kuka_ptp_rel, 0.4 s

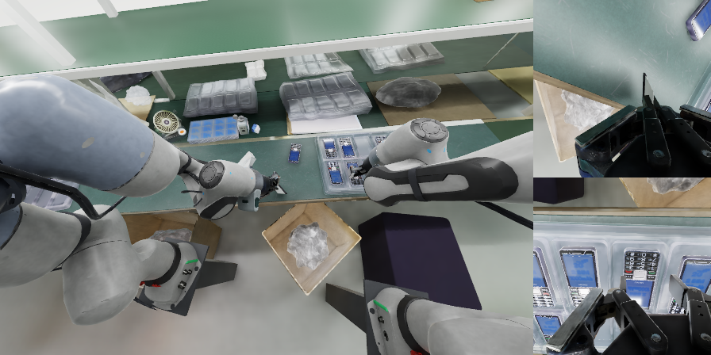R joints 10 3 5 -154 -9 169 9, 449 -268 81, 20 2 -98, -25 97 -3, 56. L joints -45 5 1 -165 3 200 88, 334 64 87, 36 -35 -87, 63 -60 50, 3. Camera 57 -7 714, 45 16 -88, 19 -98 -8

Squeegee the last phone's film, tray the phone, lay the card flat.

R: PTP_REL {A1 1.78, A2 9.04, A3 4.29, A4 15.17, A5 -2.17, A6 -10.22, A7 -35.14}
R: GRIP(55.3)
L: GRIP(0.0)
